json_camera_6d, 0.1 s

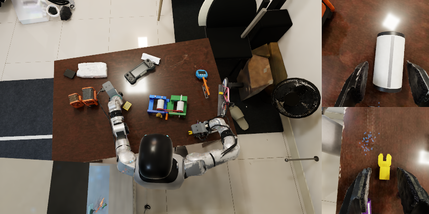R 201 148 1063, -60 36 72, -16 -93 34, 36. L -289 -70 1135, -28 -25 93, 88 -46 14, 58. Camera 1078, -1 -31 -95
{"right": {"position": [0.201, 0.148, 1.063], "rotation": [-0.786, -0.085, -0.612, -0.161, -0.928, 0.335], "gripper": 0.036}, "left": {"position": [-0.289, -0.070, 1.135], "rotation": [-0.394, -0.850, -0.351, 0.876, -0.462, 0.135], "gripper": 0.058}}

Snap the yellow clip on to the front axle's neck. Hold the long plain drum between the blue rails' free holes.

{"right": {"position": [0.202, 0.146, 1.066], "rotation": [-0.785, -0.075, -0.615, -0.157, -0.936, 0.315], "gripper": 0.036}, "left": {"position": [-0.289, -0.070, 1.135], "rotation": [-0.394, -0.850, -0.350, 0.876, -0.462, 0.135], "gripper": 0.058}}
